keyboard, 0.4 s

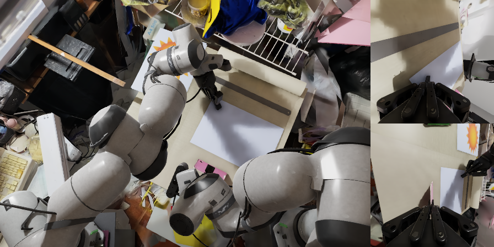R 83 1150 197, 27 81 52, 37 -59 72, 3. L 130 1192 472, 41 74 -53, 46 -68 -58, 0. Camera 1207, 0 95 32, 100 0 0

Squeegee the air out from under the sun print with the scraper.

R> a1 r7 w1 x3 L> x1
